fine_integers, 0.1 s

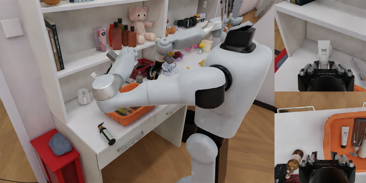R 522 -243 175, 29 -4 -96, 15 99 1, 43. L 688 99 261, 73 7 -68, 24 -96 17, 31. Camera -159 778 835, 54 -66 -53, -78 -63 0
52151,-24305,17532,2164,28416,-237,4274,68810,9924,26089,27924,4547,12393,3089

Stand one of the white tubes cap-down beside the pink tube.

52147,-24332,17523,2162,28421,-254,4194,68508,6221,29107,26941,3251,14341,751
